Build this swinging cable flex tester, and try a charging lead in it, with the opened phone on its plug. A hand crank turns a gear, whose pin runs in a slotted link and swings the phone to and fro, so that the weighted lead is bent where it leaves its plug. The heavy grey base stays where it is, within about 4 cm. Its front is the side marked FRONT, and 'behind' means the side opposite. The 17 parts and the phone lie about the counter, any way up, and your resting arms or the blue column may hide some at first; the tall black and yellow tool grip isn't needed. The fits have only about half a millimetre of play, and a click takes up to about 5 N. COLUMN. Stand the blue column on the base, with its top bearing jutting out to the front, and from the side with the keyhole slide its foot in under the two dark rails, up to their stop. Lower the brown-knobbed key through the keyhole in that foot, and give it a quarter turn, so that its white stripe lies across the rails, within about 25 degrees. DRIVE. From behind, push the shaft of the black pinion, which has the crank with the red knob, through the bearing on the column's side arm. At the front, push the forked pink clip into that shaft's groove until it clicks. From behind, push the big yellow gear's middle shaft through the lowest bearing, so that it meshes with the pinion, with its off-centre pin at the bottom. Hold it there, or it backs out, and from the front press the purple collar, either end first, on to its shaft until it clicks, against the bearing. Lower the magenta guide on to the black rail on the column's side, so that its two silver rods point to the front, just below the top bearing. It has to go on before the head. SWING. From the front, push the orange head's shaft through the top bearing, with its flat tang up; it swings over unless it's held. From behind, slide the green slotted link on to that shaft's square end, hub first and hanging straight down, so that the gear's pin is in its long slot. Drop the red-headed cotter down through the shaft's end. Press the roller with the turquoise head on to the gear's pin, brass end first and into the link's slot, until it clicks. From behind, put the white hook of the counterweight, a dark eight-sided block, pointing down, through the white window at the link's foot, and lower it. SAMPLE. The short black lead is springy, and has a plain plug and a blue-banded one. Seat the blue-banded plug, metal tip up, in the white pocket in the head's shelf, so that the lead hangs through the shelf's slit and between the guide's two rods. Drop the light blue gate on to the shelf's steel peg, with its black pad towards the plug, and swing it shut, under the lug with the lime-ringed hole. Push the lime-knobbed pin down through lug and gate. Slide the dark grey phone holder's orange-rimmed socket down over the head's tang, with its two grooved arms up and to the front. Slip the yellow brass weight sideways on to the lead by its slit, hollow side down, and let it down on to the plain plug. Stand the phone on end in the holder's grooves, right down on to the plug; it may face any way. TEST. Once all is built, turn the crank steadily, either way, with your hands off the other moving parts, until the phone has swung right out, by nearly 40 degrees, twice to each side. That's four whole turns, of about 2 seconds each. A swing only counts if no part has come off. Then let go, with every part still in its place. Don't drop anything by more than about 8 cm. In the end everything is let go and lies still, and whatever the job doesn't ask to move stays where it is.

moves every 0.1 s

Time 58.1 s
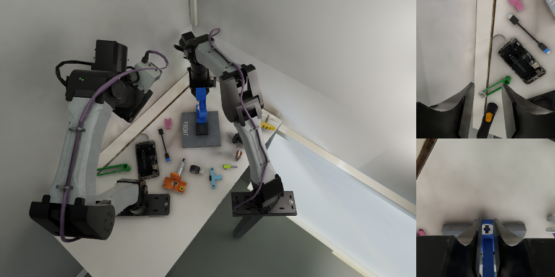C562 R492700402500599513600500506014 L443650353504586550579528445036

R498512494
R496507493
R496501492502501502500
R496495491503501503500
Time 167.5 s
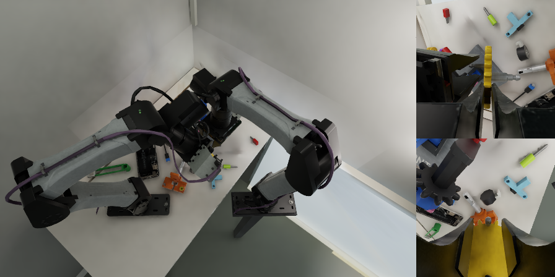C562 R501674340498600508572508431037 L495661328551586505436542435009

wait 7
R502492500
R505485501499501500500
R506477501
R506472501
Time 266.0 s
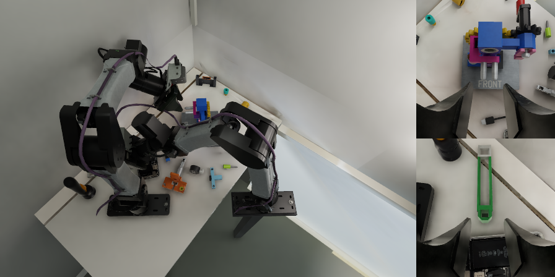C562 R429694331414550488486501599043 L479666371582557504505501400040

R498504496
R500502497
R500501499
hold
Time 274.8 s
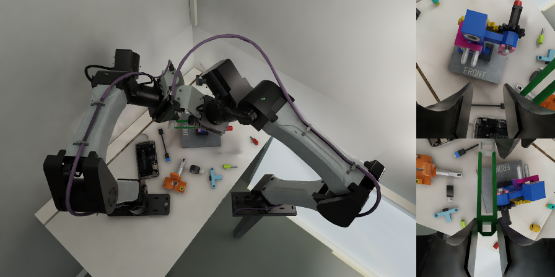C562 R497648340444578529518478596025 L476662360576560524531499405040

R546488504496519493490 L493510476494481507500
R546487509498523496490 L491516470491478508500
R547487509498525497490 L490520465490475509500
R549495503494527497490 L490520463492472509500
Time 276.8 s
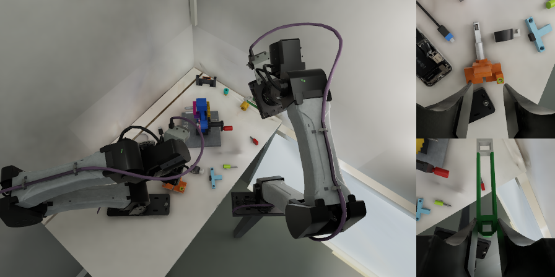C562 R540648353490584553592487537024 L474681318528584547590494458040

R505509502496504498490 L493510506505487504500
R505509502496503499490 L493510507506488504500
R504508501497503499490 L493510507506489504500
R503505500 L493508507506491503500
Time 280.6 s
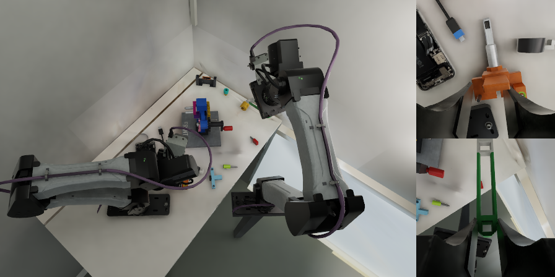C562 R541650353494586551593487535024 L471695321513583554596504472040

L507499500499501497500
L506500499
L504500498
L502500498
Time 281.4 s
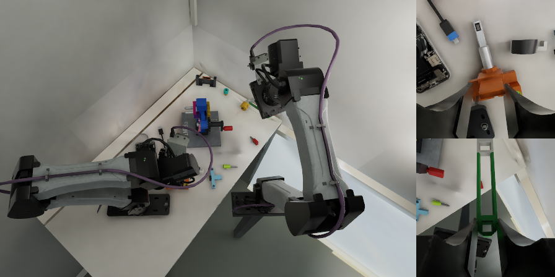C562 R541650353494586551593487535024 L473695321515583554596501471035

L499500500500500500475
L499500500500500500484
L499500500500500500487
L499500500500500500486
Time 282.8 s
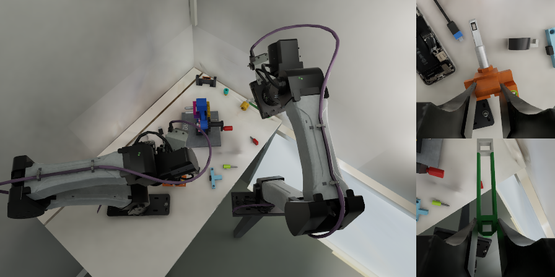C562 R541650353494586551593487535024 L473687321515583553596501471029

L500493501
L501493501
L501495501
L500497501
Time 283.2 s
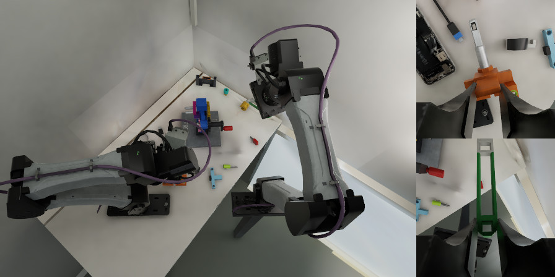C562 R541650353494586551593487535024 L473686321516583553596500471029

hold
hold
hold
hold
L501499502501502500490
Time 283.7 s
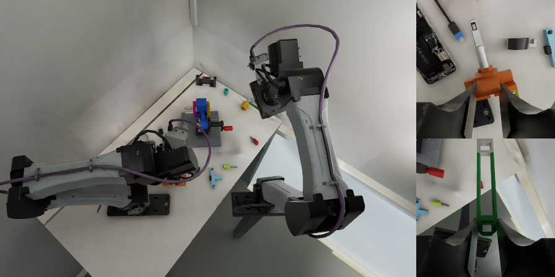C562 R541650353494586551593487535024 L473686321516583553596501471029

L502498502501505500490
L503497504501510500490
L505496504500515499490
L508496505500520498490
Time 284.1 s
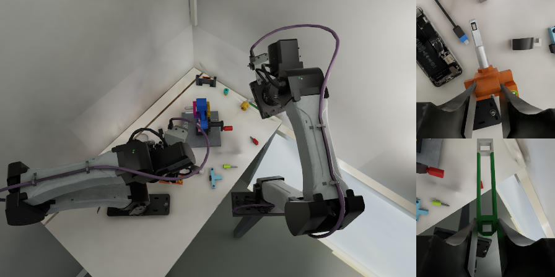C562 R541650353494586551593487535024 L471685322517583553593504464029

L512496505499525497490
L515498505499528497490
L517499505500530497490
L519501504500532497490
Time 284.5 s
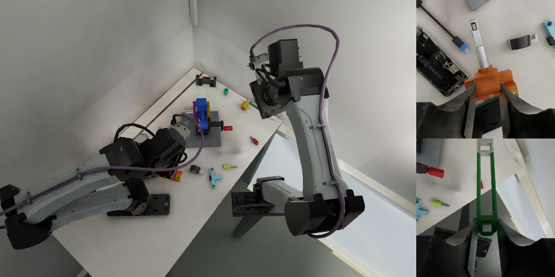C562 R541650353494586551593487535024 L471683325527584547585503447029

L520503505500533496490
L521504506500533495490
L521506507500534495490
L522509507500535495490
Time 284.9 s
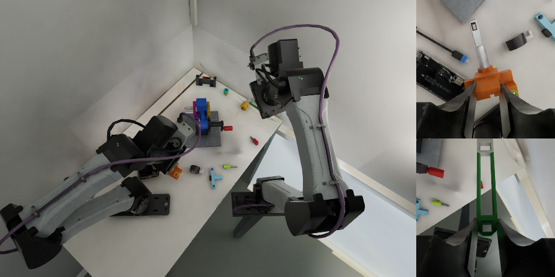C562 R541650353494586551593487535024 L472683328537584539570503429029

L522511507500536495490
L522512506500537494490
L522511506500537494490
L522511506501535493490
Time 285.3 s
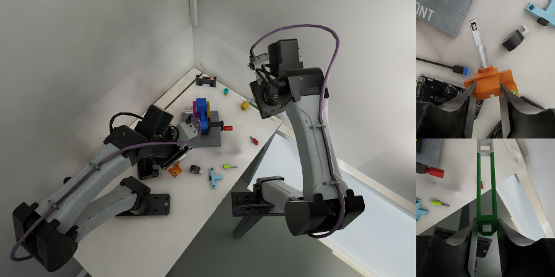C562 R541650353494586551593487535024 L473686331545586525547501412029

L521510505501534492490
L520505504502525491490
L518504503502523491490
L518503503502522492490
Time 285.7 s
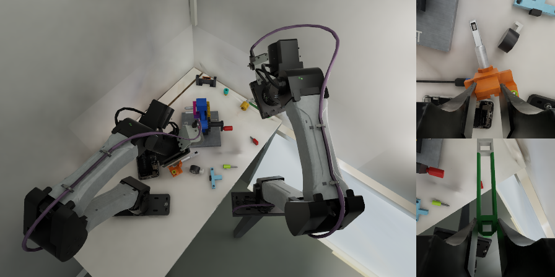C562 R541650353494586551593487535024 L475689332550586513526500404029

L516504503501518492490
L516503503501518492490
L516503504501518492490
L515500504501515492490
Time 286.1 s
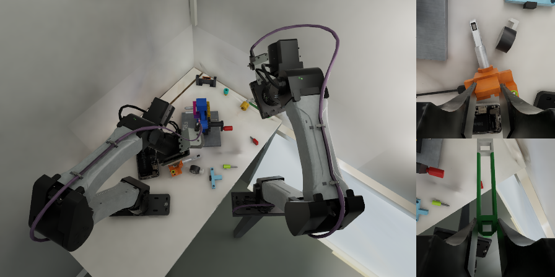C562 R541650353494586551593487535024 L475692333551586504512498401029

L515499503501513492490
L515498502501512492490
L514498501500509492490
L513498500499506492490
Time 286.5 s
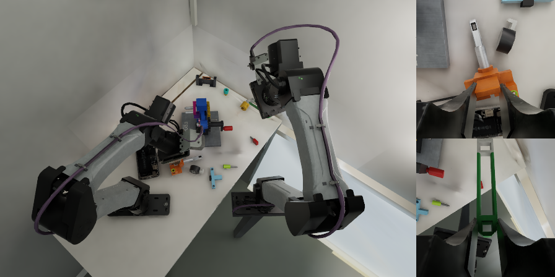C562 R541650353494586551593487535024 L476693334552586501503499400029

L512497499499504493490
L512497499499503493490
L512497499498503493490
L512497499498503493490
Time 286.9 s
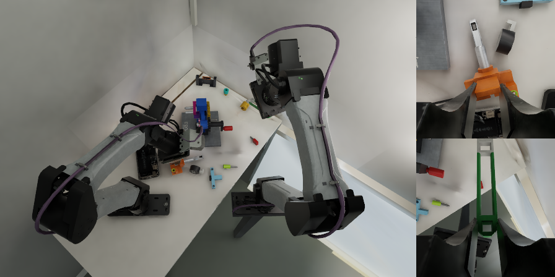C562 R541650353494586551593487535024 L477693334553585500501499400029

L510497499499502494490
L508497500500501495490
L505498500500501497490
L502499499
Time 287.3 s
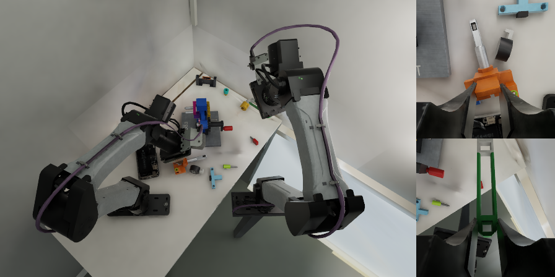C562 R541650353494586551593487535024 L479692334557582499500499400029

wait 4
L499503500
L499504501
L499507501
L499510500
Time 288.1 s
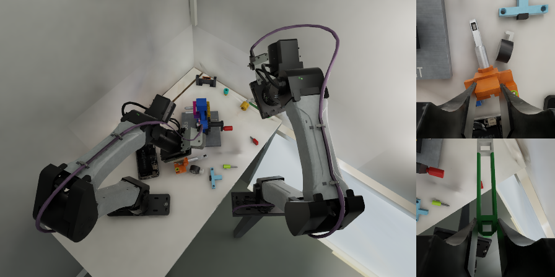C562 R541650353494586551593487535024 L480692334558581500499500400029

L499510499
L498512497
L497513496
L497513495
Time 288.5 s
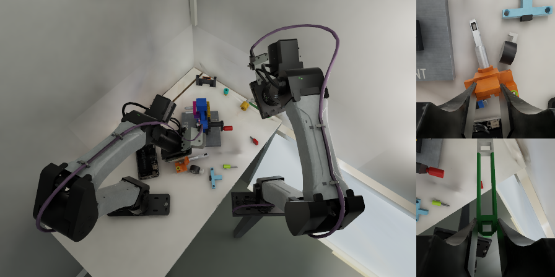C562 R541650353494586551593487534024 L480692335558581501499501400029

L496513495497499501490
L496511495
L496510495
L497509495
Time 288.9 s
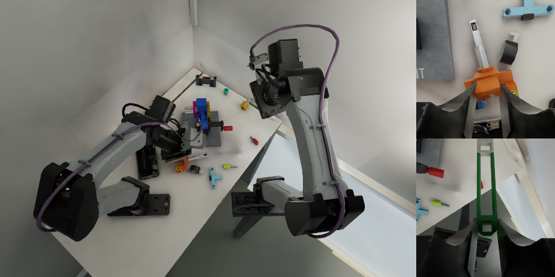C562 R541650353494586551593487534024 L480693335559581501500501400029

L497509495
L498507495498500501514
L499504497499500501514
L499502499499500500511
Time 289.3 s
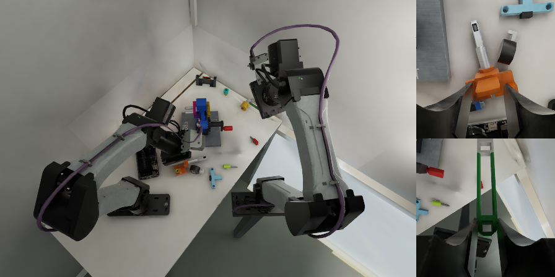C562 R541650353494586551593487534024 L480695334558581500500500400041

L499502498
L499502498
L499502498
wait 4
L498497499
L497495499
L495485499
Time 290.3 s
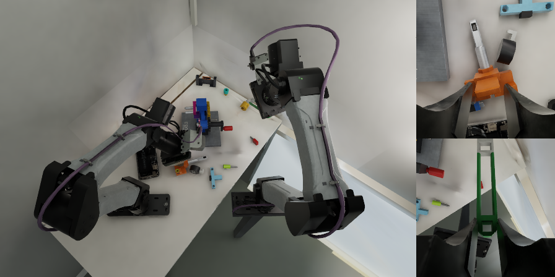C562 R541650353494586551593487534024 L479695334558581499500499400042

L494475500500500501500
L493464500500496500500
L493457501500492500500
L493464498500486499488
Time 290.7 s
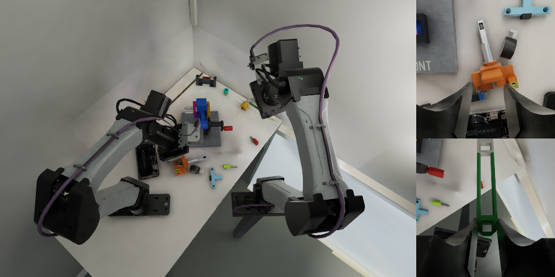C562 R541650353494586551593487534024 L478687336559581503504501400039

L495472496498480499488
L495482495497476500493
L495487498497472501500
L495491500498471502500
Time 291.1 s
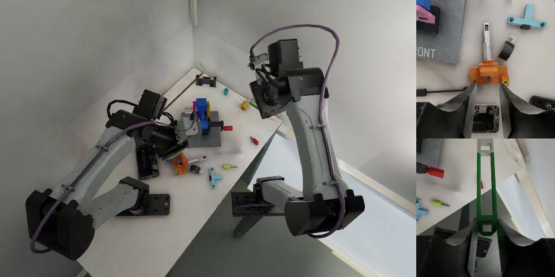C562 R541650353494586551593487534024 L478681334559579513523498403030

L496494501498470502500
L497496505499469501500
L497496508501468500500
L498496510502467500500
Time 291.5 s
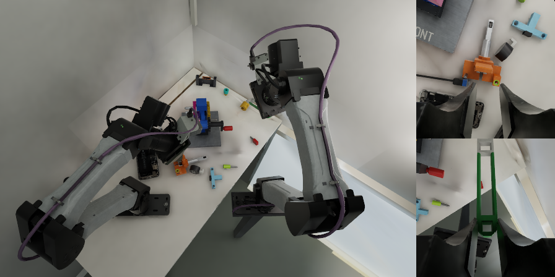C562 R541650353494586551593487534024 L477681332554581523546495411030

L498495511503466499500
L499495512503466499500
L499496513503465499500
L499496513504465498500
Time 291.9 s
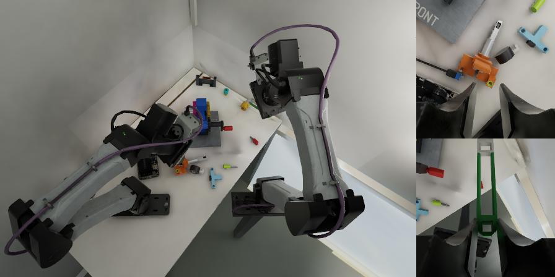C562 R541650353494586551593487534024 L478682331545582534566494425030

L499496514505465498500
L498496514505464498500
L498496515505464498500
L498496515505464498500
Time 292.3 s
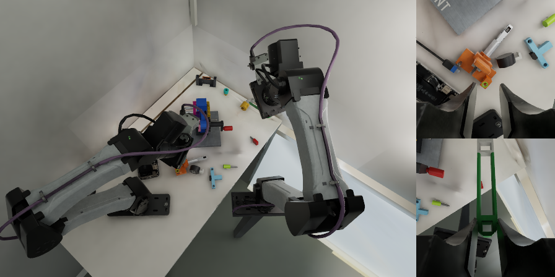C562 R541650353494586551593487534024 L478682331535583544584494445030

L498497514505464498500
L498498514505464499500
L497496513505464499500
L496495513505464500500
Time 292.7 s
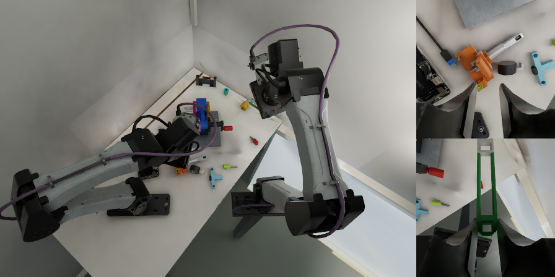C562 R541650353494586551593487534024 L479686332520585549595495471030

L496492513506465499500
L497490513507466499500
L496491512507466500500
L495491512507467501500
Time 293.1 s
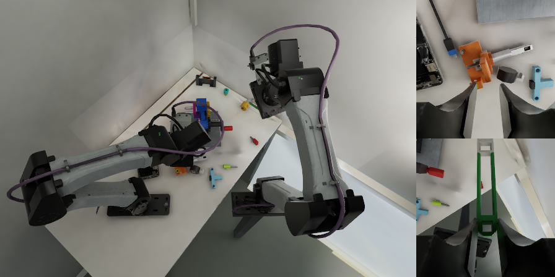C562 R541650353494586551593487534024 L479688332503586551600497499030

L494492511506468502500
L493492511506473502500
L494492510507479503500
L494490509508486502500
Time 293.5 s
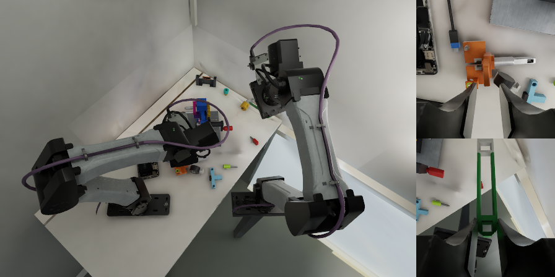C562 R541650353494586551593487534024 L479689333490587548598499522030

L494489509508491502500
L494487509508494502500
L495487509508496502500
L495487509508497503500
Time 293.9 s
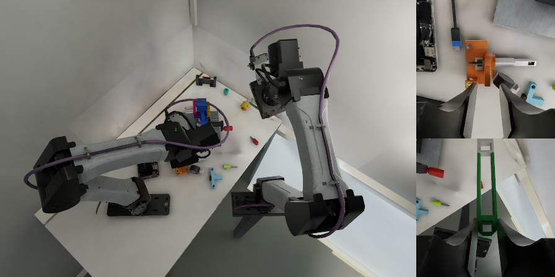C562 R541650353494586551593487534024 L479689332488587548597498526030

L496487510508498503500
L496489509507498503500
L495494507505499503500
L496497504503499502500
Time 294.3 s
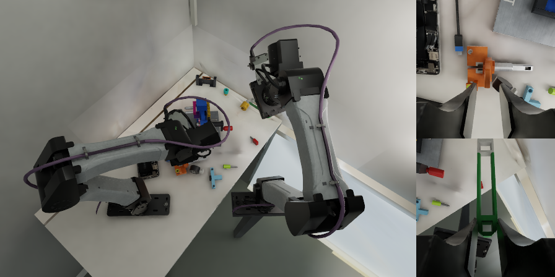C562 R541650353494586551593487534024 L478687334486584552596499528030

L497499502
hold
hold
hold
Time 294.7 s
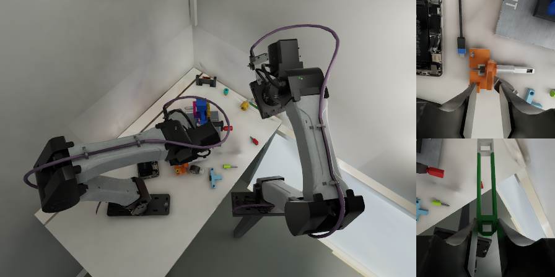C562 R541650353494586551593487534024 L477686335485583553596500528030

hold
L501503501
L501506502
L501513503500501501500
L501518505
L500520505
L500519505
L501517506
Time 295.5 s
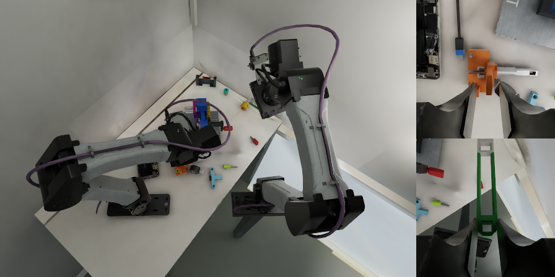C562 R541650353494586551593487534024 L478690335484583553596500527030

L500517506
L500515505
L500514505
L500514505
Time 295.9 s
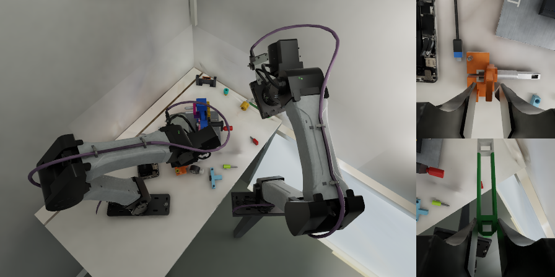C562 R541650353494586551593487534024 L478693336484583553596501527030

L499513504
L499512503
L499511503
L499510503
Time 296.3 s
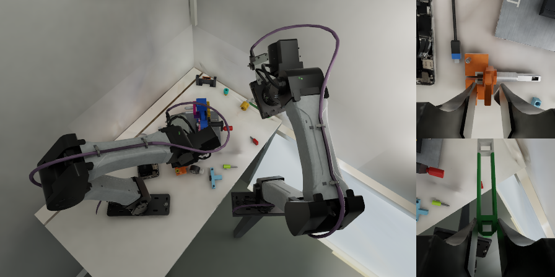C562 R541650353494586551593487534024 L478694336485583554596500527030

L498509503
L498508503
L497508502
L497508502
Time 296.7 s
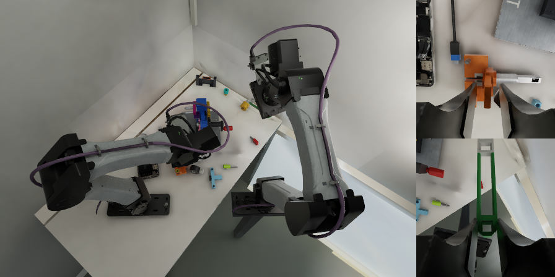C562 R541650353494586551593487534024 L477695336484583554596501527030

L498506501
L500503501
hold
hold
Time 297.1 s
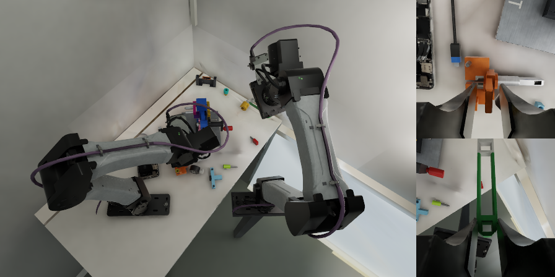C562 R541650353494586551593487534024 L477696337484583554596501527030

hold
hold
L500501499499500500470
L500500499499500500470
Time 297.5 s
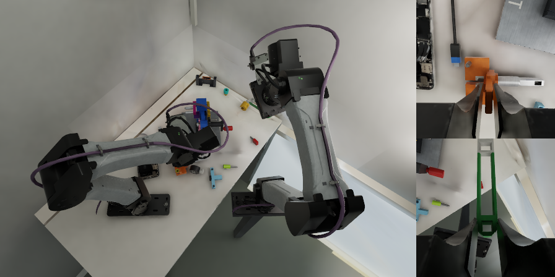C562 R541650353494586551593487534024 L477696337484583554596501527011

L500501499499500500487
L500500499499500500493
L500500499499500500493
L500500499499500500493
L501493499
L500485499
L500474499
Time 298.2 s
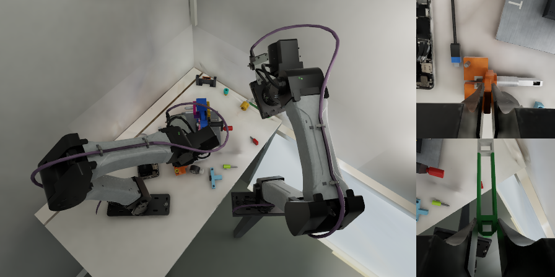C562 R541650353494586551593487534024 L477696337484583553596501527008

L501463499
L501468499
L498478498
L495488497
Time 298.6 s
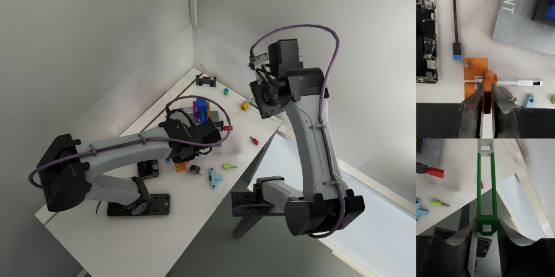C562 R541650353494586551593487534024 L478689337484583553596501527008

L496490498
L499490499
L500490499
L501491500
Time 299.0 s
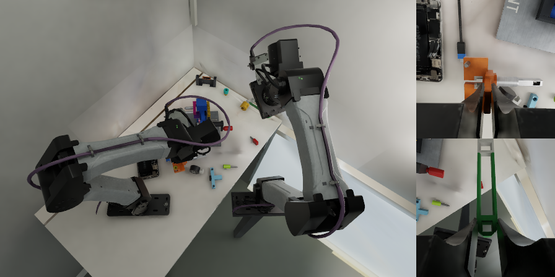C562 R541650353494586551593487534024 L477688337484583553596502527008

L502493500
L501497500
hold
hold
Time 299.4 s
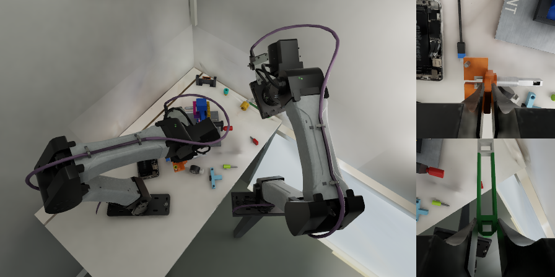C562 R541650353494586551593487534024 L477687337484583553596501527008

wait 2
L499493502498500499493
L497485503496501499493
L491470508491502497493
L485460510488504497493
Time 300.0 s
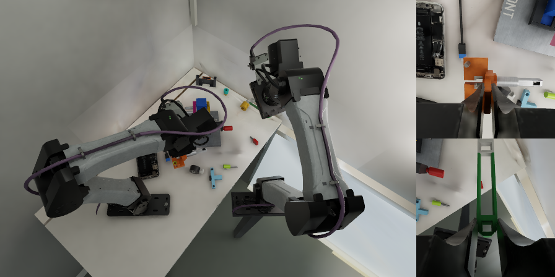C562 R541650353494586551593487534024 L476680340486586550596498529008

L479456514487507498493
L477458514487511499493
L475465519490513500493
L475469524493515500493
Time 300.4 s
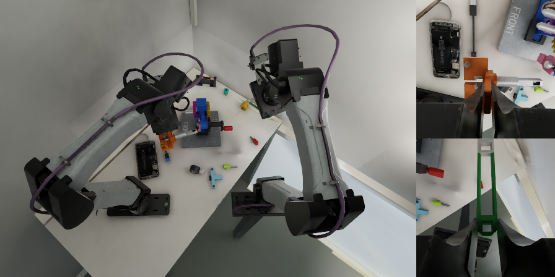C562 R541650353494586551593487534024 L467664348491589544596495529008

L480480529497515501493
L486487533501516501493
L492491534503515501493
L500493541508514501493
